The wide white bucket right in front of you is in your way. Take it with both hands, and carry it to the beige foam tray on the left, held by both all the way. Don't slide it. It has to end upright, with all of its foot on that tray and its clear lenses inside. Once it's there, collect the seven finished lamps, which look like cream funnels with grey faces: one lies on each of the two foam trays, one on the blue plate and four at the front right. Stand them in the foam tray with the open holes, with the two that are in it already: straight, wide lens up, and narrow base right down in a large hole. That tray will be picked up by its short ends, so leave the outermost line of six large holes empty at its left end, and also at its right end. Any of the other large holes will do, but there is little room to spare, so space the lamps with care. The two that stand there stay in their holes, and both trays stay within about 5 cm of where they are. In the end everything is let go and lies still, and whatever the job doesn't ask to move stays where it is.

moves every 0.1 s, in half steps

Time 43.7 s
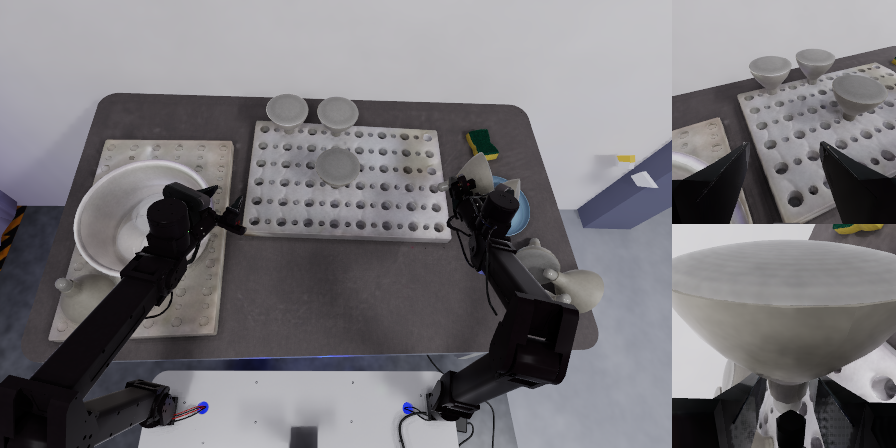C564 R586696376485537592543586472033 L454680354537535586592499460059

R492510531500496476490 L449496460492490499500
R488512535499496472490 L438488456493488498500
R493512525500498479490 L457494469494492500500
R496510525500498479490 L458500465492490499500
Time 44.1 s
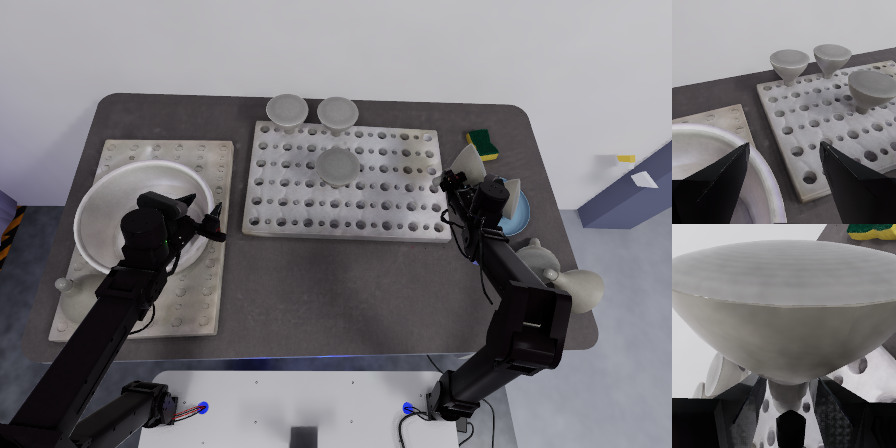C564 R584698381486539591555579475033 L444678348531538587595498468059

R495510531500496476490 L450502456492486499500
R489510536500494473490 L440500449492484499500
R493510525500498479490 L456502464493488498500
R494512524500498479490 L457508463493488498500
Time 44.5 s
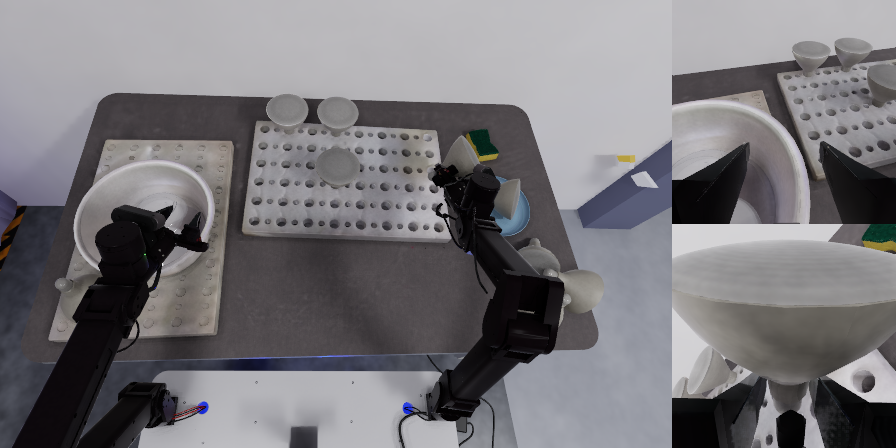C564 R582699387487540591566571478033 L434678341522541589597498477059

R494512529499498474490 L452510454490484498500
R489514536499496472490 L444508448490480498500
R493512525498496480490 L460508463493486498500
R494512524498498480490 L460510461493486498500
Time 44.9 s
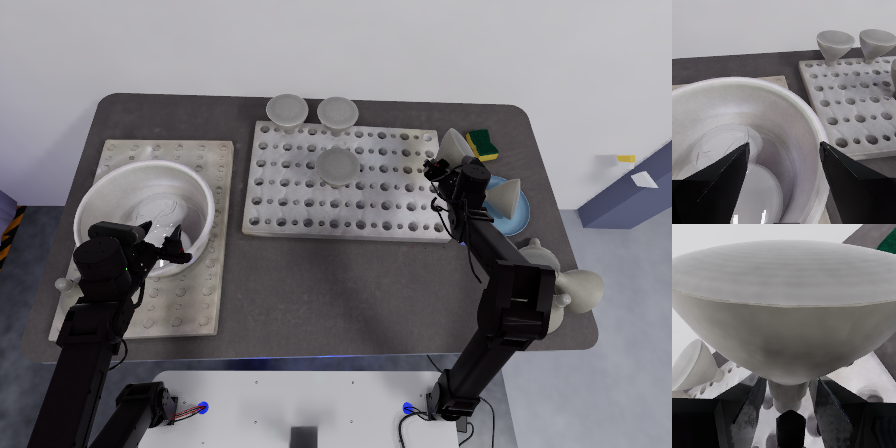C564 R580700392489541590576562481033 L425679333512545589599497488059

R494512529500498476490 L451510453493482498500
R488514535500496473490 L443510447492480499500
R491514524498496480490 L463510461493488498500
R496514525498498480490 L466510461493490498500
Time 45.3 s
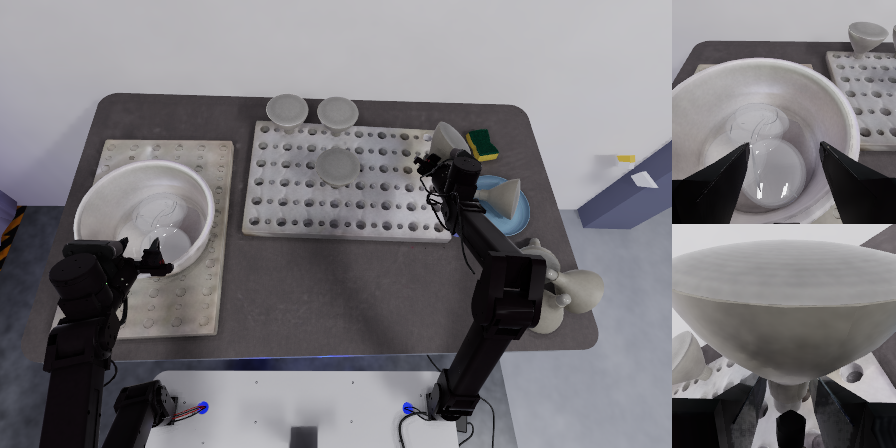C564 R578701398491542590584551484033 L415680325501548587600496500059

R495512531499496474490 L456508453493486498500
R488514535499494472490 L445508447492482499500
R491514524498496480490 L466508461493488498500
R494514524498498480490 L469506461493490498500
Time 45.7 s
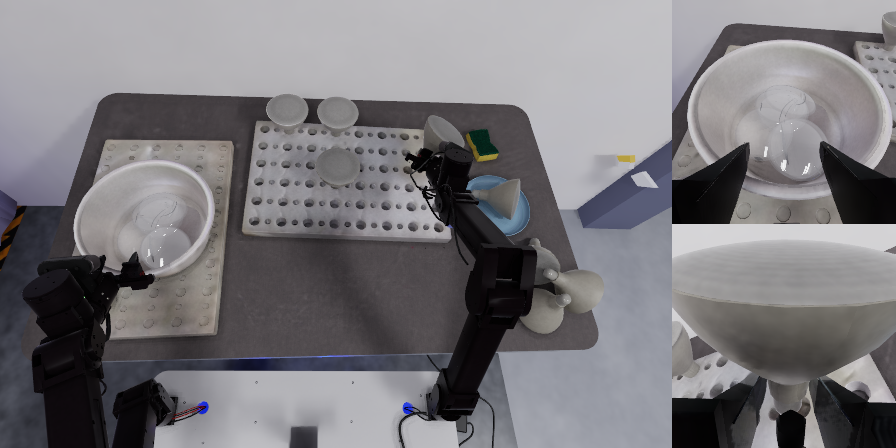C564 R576703403492543590591539489033 L405682317492553584599496512059

R494514529499498477490 L458504455494486500500
R488516535500496473490 L450504449494482500500
R491516524498498480490 L467502462496490498500
R494516524498498480490 L468500464497490500500
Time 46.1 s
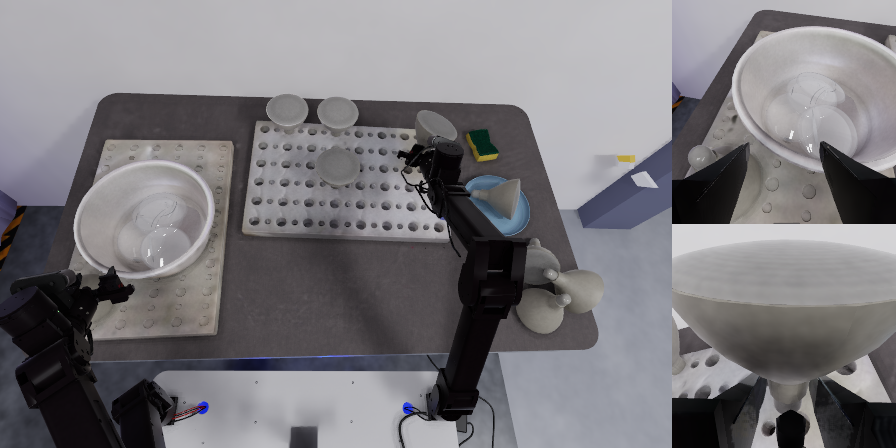C564 R573704409495544590596527492033 L396683309482557580597496524059

R494514529499498477490 L459502456494486500500
R488516535499496472490 L451504450494484500500
R490516522498496480490 L470502465497492500500
R494522524498498483490 L475504471497492500500
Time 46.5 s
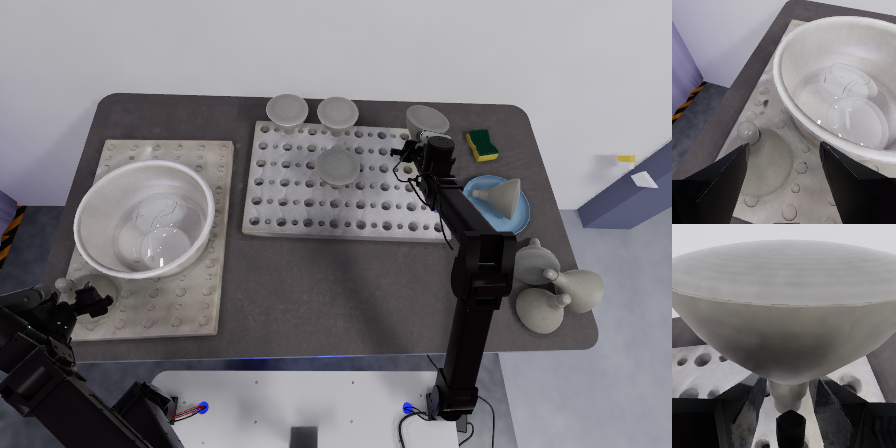C564 R571705414497544590599514497033 L387684301473560576594498535059

R498526528498498483490 L471502473497490500500
R495530528498498483490 L468504472497490500500
R496528522498500486490 L476502479497494500500
R497520518499500490490 L483500483497496500500
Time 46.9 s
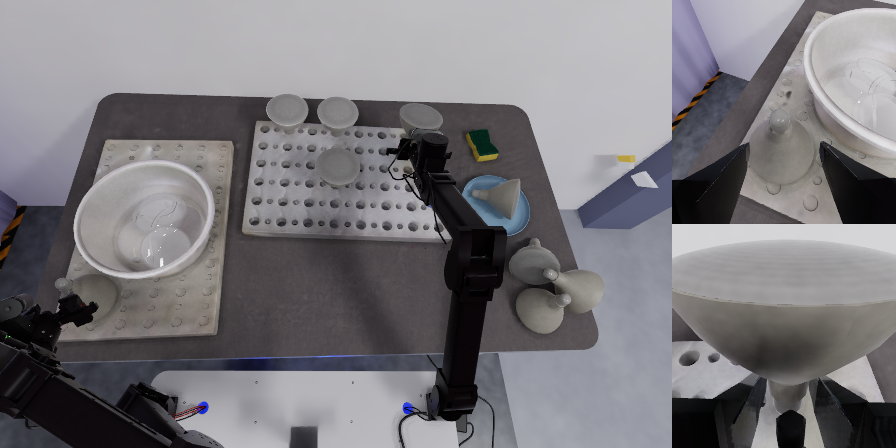C564 R570709419498544590600505499033 L380686296467562571591499542059

R499516514499502493490 L489498488500498500500
R502516511 L497502500
R501520510499502496490 L499504508
R502522509 L499508511503500500500
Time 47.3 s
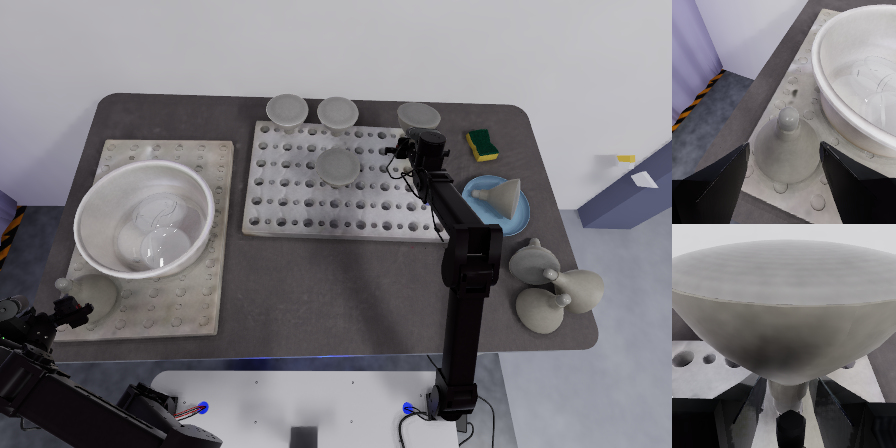C564 R570711421499544590600502500033 L378687296467563570590500543059

R502522509 L498508513
R502518511 L496506511
R502516509 L497504508
R502512506 L500502506
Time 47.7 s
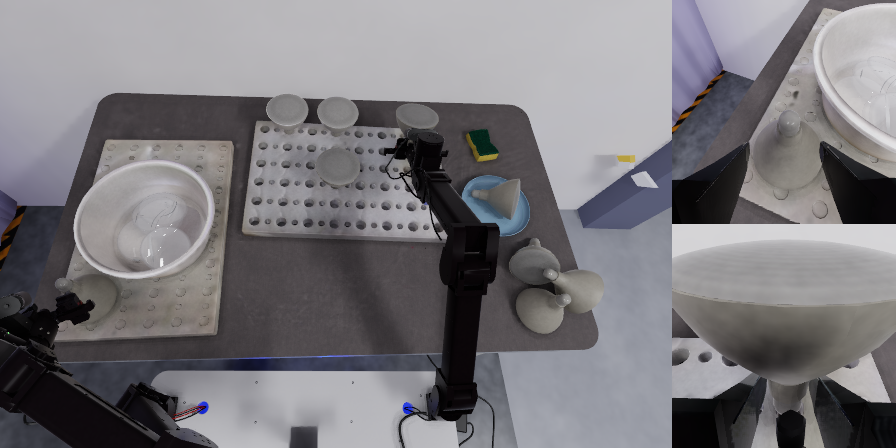C564 R570713422499545589600502500033 L377688297466563570590500543059

R503508503
R503506503
R503506503
R504508502
